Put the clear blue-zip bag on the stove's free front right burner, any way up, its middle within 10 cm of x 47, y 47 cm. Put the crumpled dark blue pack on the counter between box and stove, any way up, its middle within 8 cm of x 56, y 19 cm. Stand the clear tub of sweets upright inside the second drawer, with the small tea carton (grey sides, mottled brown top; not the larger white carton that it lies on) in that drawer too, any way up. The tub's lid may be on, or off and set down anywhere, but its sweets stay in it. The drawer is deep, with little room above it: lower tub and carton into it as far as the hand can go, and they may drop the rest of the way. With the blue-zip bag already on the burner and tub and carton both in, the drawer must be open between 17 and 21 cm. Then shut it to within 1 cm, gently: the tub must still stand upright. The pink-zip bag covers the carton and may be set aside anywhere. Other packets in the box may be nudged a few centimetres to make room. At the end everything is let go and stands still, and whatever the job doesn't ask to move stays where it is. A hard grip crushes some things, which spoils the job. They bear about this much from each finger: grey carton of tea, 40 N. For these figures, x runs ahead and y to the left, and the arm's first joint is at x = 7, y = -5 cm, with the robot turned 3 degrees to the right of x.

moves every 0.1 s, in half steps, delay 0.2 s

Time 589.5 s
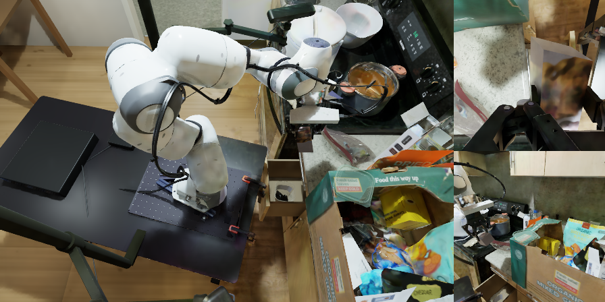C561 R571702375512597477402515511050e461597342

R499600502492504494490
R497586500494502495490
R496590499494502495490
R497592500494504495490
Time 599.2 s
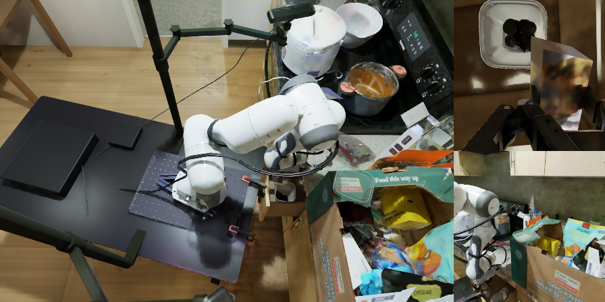C561 R568813393502599487401504513050e559646361

hold
R501502498500500500539
R501502498500500500539
R501502498500500500539
R501502498500500500530
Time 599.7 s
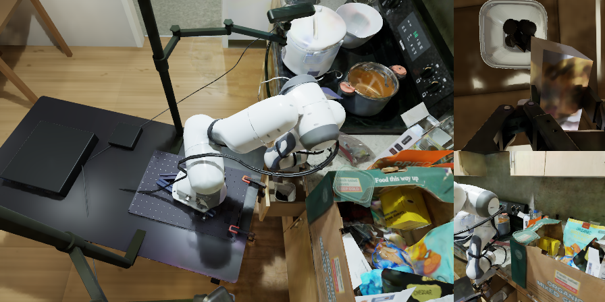C561 R568813393502599487401504513054e559646361

R501502498500500500521
R501502498500500500512
hold
R496502499
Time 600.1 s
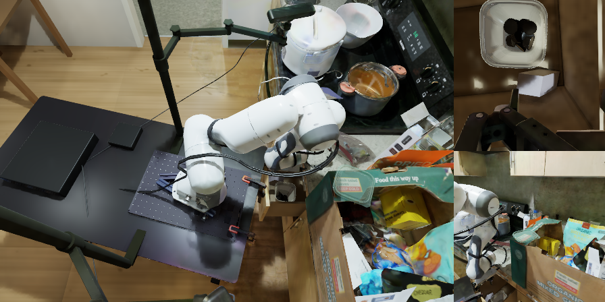C561 R568813393502599487401504513087e559646361

R496502499
R496502499
R496502499
R496502499
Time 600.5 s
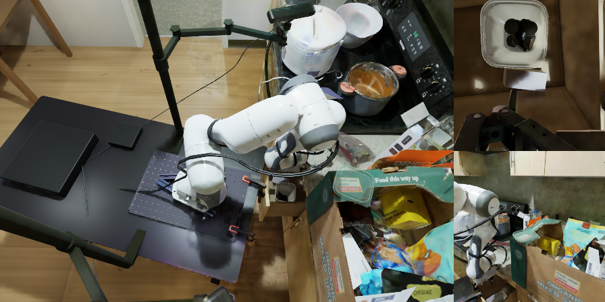C561 R568813393502599487401504513088e559645361

R496502499
R496502499
R498486479490500497500
R500470456476498495500
R500456433464496491500
R500444426458496489500
R486450431466496502500
R473462436477496515500
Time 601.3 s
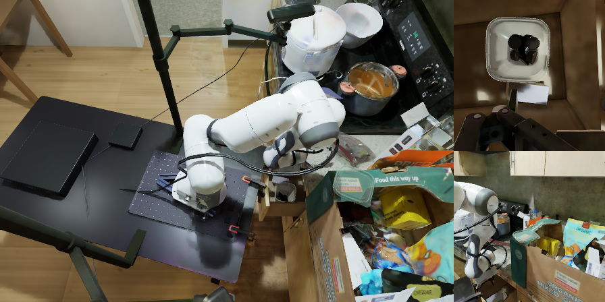C561 R568811387503597478401506512088e558643362

R462478437487498525500
R453494439494498532500
R449502441497500535500
R455506450500500534500
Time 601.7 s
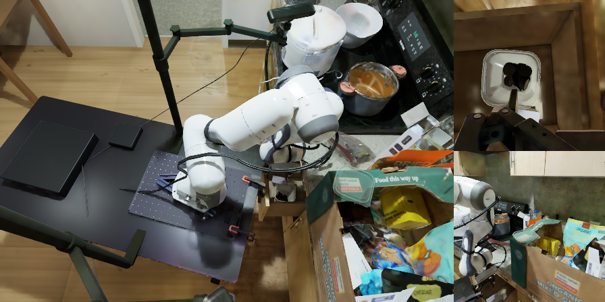C561 R563807378497594466400500509088e556638361

R469506468500500524500
R485520484499500514500
R496530495500500507500
R503536500
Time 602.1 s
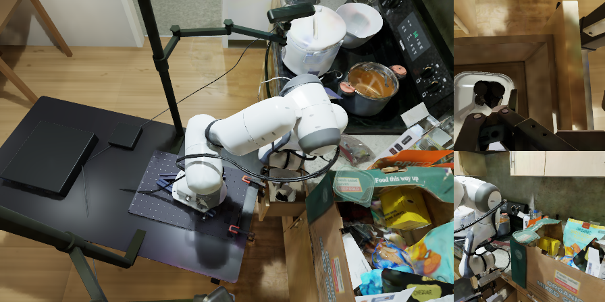C561 R555807369482592466402484509088e558639354

R510530503
R517532500
R520530500
R521532498
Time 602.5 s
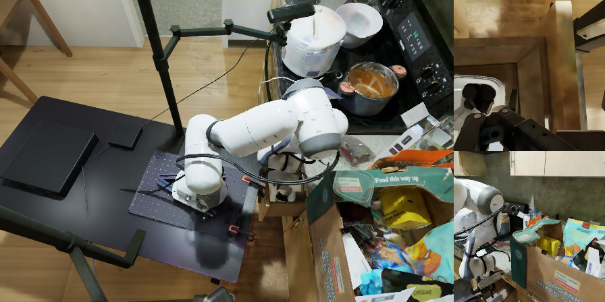C561 R552810369479592466402481509088e559641353

R521532498
R523534499
R524532500
R525528503
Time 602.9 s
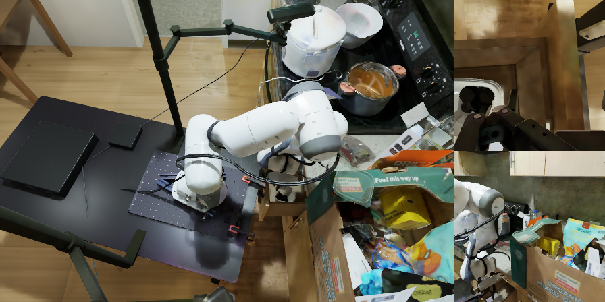C561 R552812368478591466403480510088e560644353

R524522505499498494500
R524518505500498493500
R525516506500498493500
R525514506500498493500
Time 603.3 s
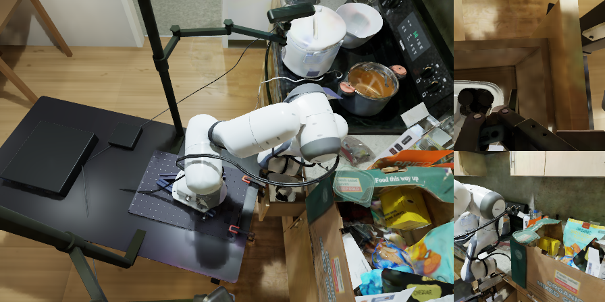C561 R552814367477591466403479510088e561646353

R524514508500500493500
R519514509
R511510508
R504508505
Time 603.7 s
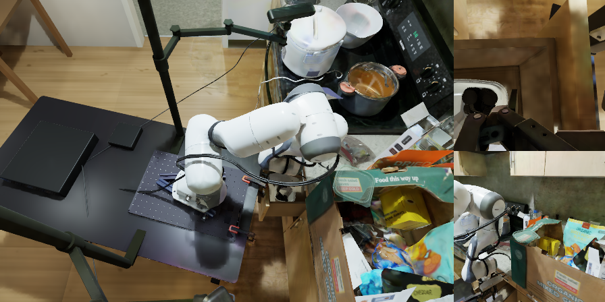C561 R554815367479591465402481509088e561646353

hold
hold
hold
R501496498
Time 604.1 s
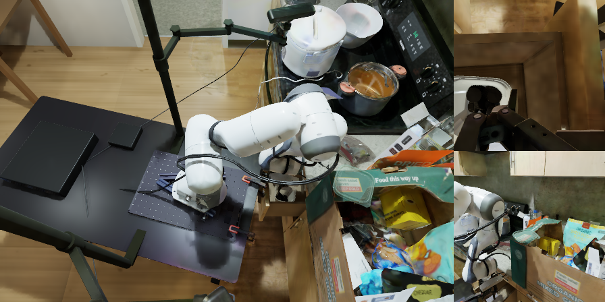C561 R555816368480592466402482510088e561648355

R500496500
R500496500
R500496500
R500496500
R500496500
R500496500
R500496500
R500496500
R500496500
R500496500
R500496500
hold
hold
R497498498
R496498499
R496498499
R496498499
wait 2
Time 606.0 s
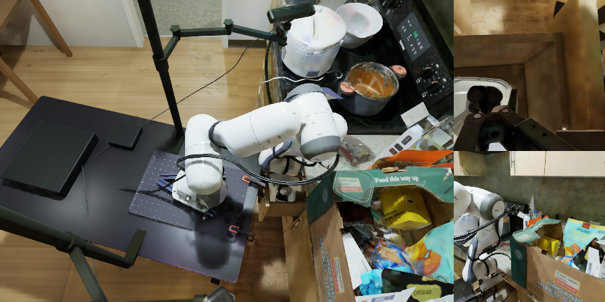C561 R555816368480592466402483510088e561647354

hold
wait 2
R519496501500500490460
R536492502501500478460
R550486502499500467460
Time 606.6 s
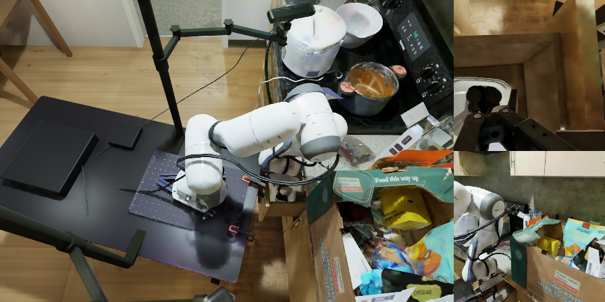C561 R555816368480592466402483510087e561647354

R500500500500500500500
R500500500500500500510
R503504500500500503520
R507504498499500502526
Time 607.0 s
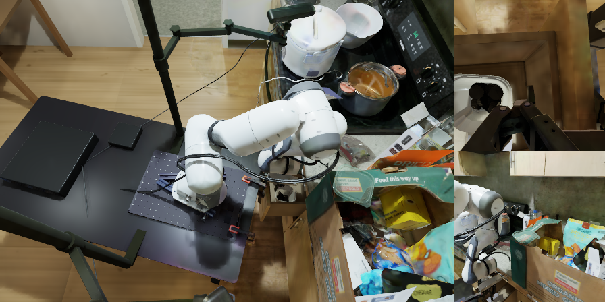C561 R555815369483593467401486510053e560645355

R507504498499500502516
R507504498499500502507
R507506498
R507506498
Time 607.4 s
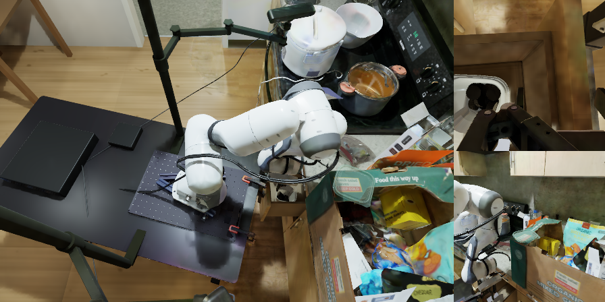C561 R555815369483593467402485510076e560645355

R507506498
R507506498
R504506498
R500504500
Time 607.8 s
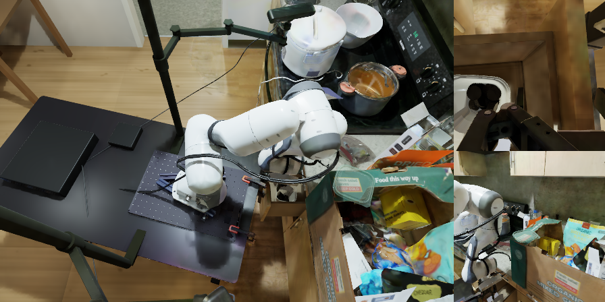C561 R555815369482593467402485511076e560645355

R499504502
R496504502
R497504500
R497504500e503506492
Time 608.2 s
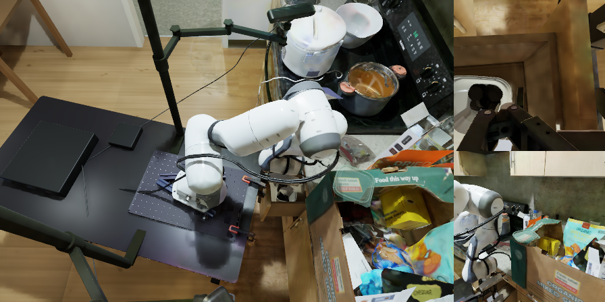C561 R556815368482593467402485510076e560645355

R500504500
hold
hold
hold
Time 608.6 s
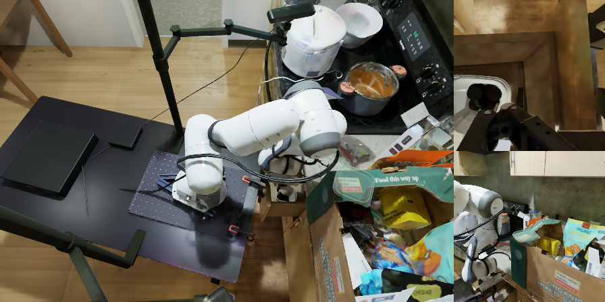C561 R555815369482593467402485510076e560646356

hold
hold
hold
hold
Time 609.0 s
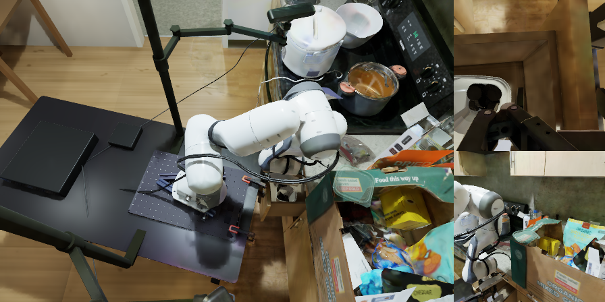C561 R555815369482593467402485511076e561646355

hold
hold
hold
hold
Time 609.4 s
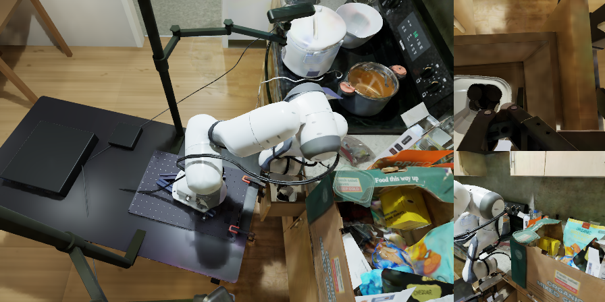C561 R556815368482593467402485510076e561646354

hold
hold
hold
hold
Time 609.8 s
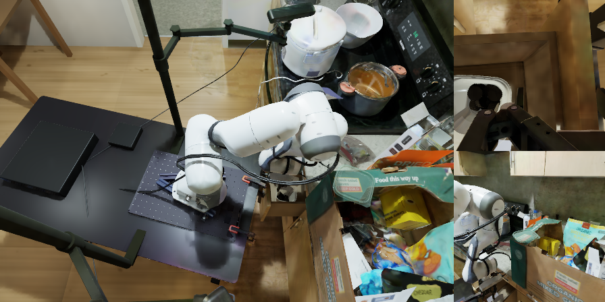C561 R556815369482593467402485510076e561646354

hold
R512486501499498494500
R525474503498496489500
R536470504497498483500
R545468503498498479500
R543470502498498479500
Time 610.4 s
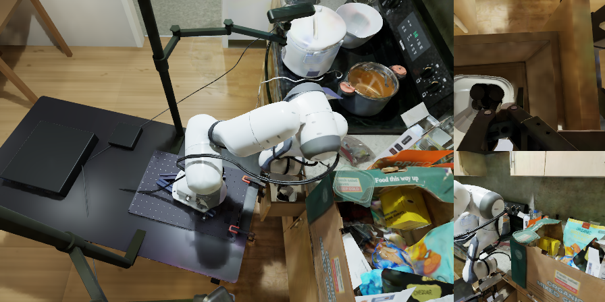C561 R557815369484593467401487510076e561646354

R534476498499498484500
R536476499501498486500
R536476499501500486500
R540476499502500484500
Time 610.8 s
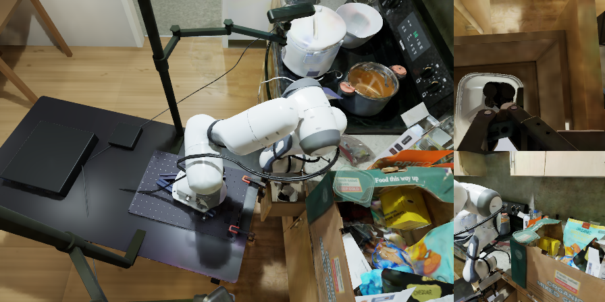C561 R560814369491593465401494510076e560644357

R543476499502500484500
R544476500502498484500
R542476501503498485500
R537478500503498490500
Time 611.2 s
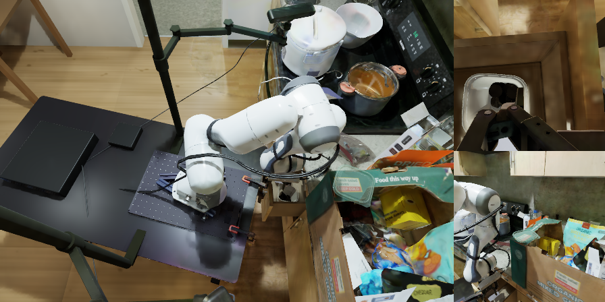C561 R562813369496593464400500510076e559643358

R530478500503498492500
R527480500504498495500
R524480500504500495500
R524480500504500495500
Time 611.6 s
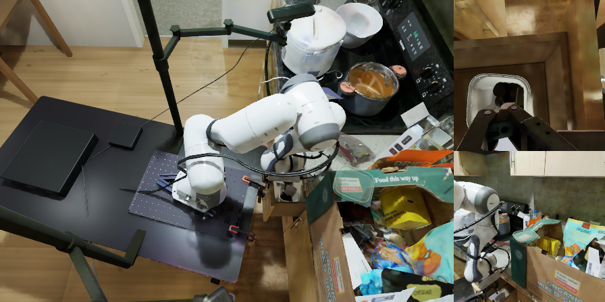C561 R564812369499593464400503509076e559643360

R522480501
R518484503
R509488501
R499494502
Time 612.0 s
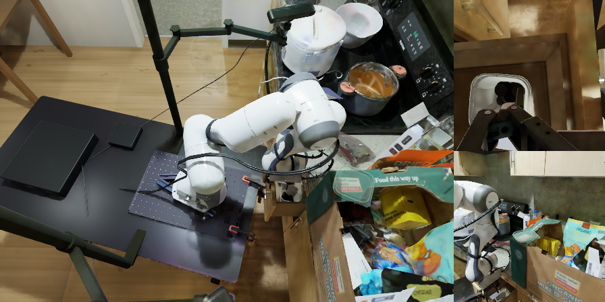C561 R566811369501594465401504510076e558641360

R492500501
R486506499
R486508499
R486508499
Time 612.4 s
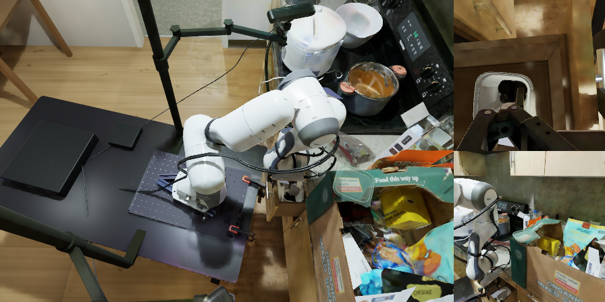C561 R569809369503594465401506509076e557640360

R500506500500500490460
R519504501500500476460
R533502502501500468460
R548500503499500464469
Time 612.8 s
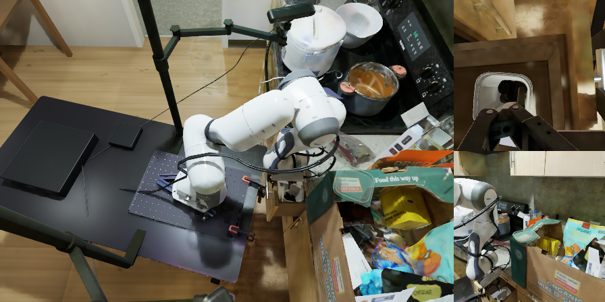C561 R568809369505594466401508509068e557639361

R558498502498502466479
R556498498497502473490
R556498498496500475500
R553498499498500476500
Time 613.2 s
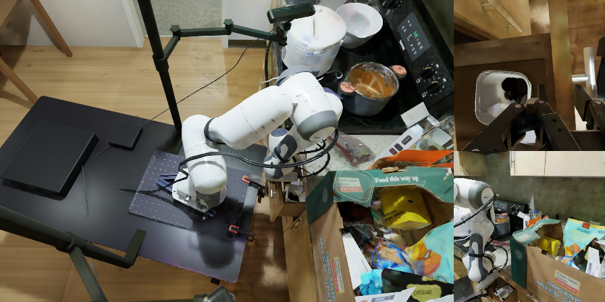C561 R569809370515593467402519510033e556639365

R553498499496500475500
R554498500494500474500
R556498501496500472500
R550498499497500478500
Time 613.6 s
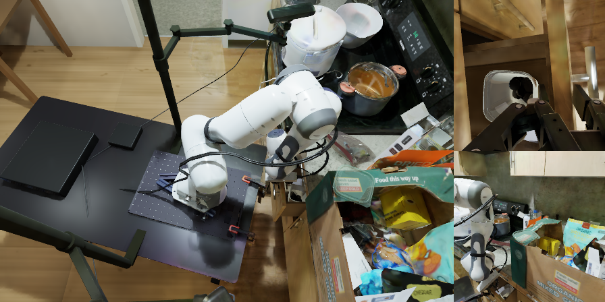C561 R572809369523591467405528510032e555639366

R543500502496500482500
R536500502497500488500
R533500502495498489500
R532502501497498490500
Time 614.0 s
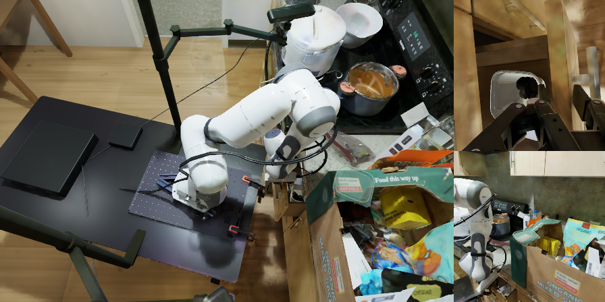C561 R575809369529590467407534511032e555639368

R532502501497498490500
R529502501497500490500
R523502502499500494500
R516504502
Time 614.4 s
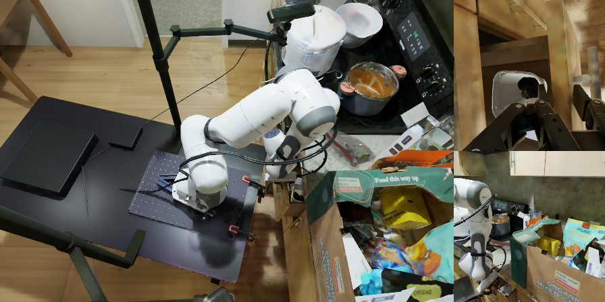C561 R577808369531589466407537510033e555639368

R506504502
R496506502
R492506501
R489506502
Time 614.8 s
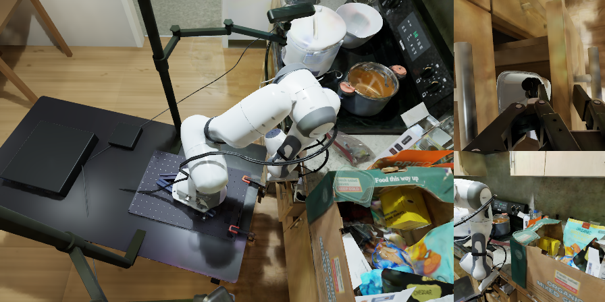C561 R580808369534587465409540509033e555640368

R489506502
R476490505
R465476507
R455462507501500506500
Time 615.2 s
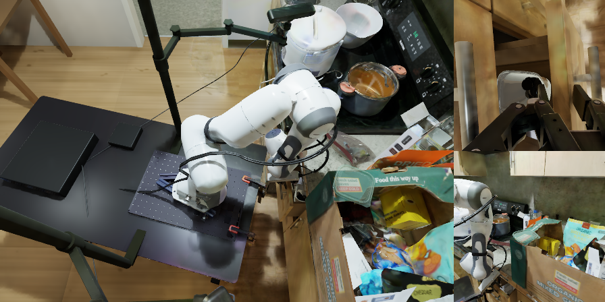C561 R580808370534587465409540509033e555640368

R448446504498500506500
R433454500499502522500
R421466499497502538500
R412484498498502550500
